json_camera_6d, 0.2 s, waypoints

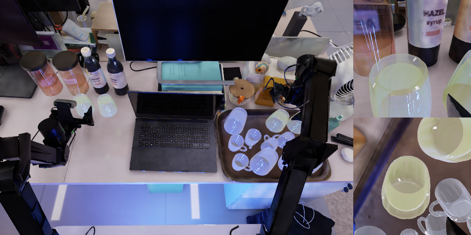R 399 -27 872, 4 47 88, 56 72 -41, 81. L -383 -40 927, 12 -71 69, 99 12 -6, 85. Camera 847, 2 -51 -86
{"right": {"position": [0.399, -0.027, 0.872], "rotation": [0.825, -0.513, 0.237, 0.563, 0.717, -0.412], "gripper": 0.081}, "left": {"position": [-0.383, -0.040, 0.927], "rotation": [0.039, -0.692, -0.720, 0.992, 0.115, -0.057], "gripper": 0.085}}

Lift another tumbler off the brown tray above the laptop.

{"right": {"position": [0.402, -0.027, 0.873], "rotation": [0.825, -0.512, 0.237, 0.563, 0.719, -0.406], "gripper": 0.082}, "left": {"position": [-0.383, -0.034, 0.920], "rotation": [0.043, -0.701, -0.712, 0.991, 0.118, -0.057], "gripper": 0.085}}
